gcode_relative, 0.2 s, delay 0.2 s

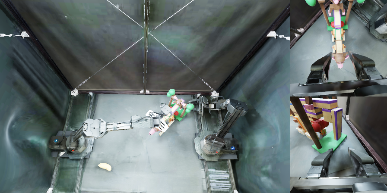R 300 -347 53, 16 94 -31, 99 -17 1, 45. L 116 -101 227, 36 -35 -86, -70 -71 -1, 50. Camera -223 8 1241, 45 -1 -89, 1 -100 2

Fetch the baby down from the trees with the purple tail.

T1 G91 G1 X0.5 Y0.0 Z0.0 A0.0 B0.0 C0.0 S46.1
T2 G91 G1 X0.0 Y0.0 Z0.0 A0.0 B0.0 C0.0 S51.3
